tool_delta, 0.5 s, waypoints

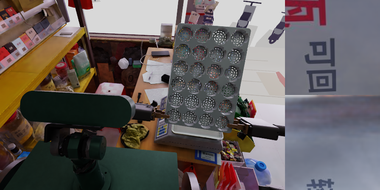R 340 569 440, -98 0 19, -15 -59 -80, 52. L 93 566 488, 98 0 -19, -15 -59 -80, 52. Base. Camera 772, -1 68 74, 100 2 0

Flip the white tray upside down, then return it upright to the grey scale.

R552519486501499566459 L450516514499499434459 B500500500
